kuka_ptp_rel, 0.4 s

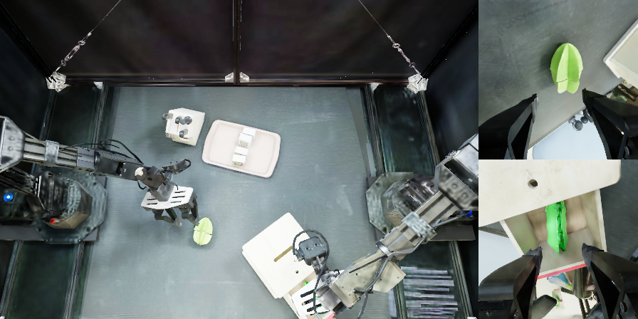R joints 39 4 15 0 71 109, -236 -193 128, 1 -2 -100, 36 -93 3, 41. L joints 7 -5 50 -53 29 -31, -54 131 64, -34 -46 -82, -6 -86 51, 49. Camera -255 1 1016, 37 -1 -93, 0 -100 1

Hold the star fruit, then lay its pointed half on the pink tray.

R: GRIP(40.3)
L: PTP_REL {A1 -0.03, A2 -0.11, A3 -0.01, A4 0.15, A5 0.02, A6 -0.17}
L: GRIP(47.8)
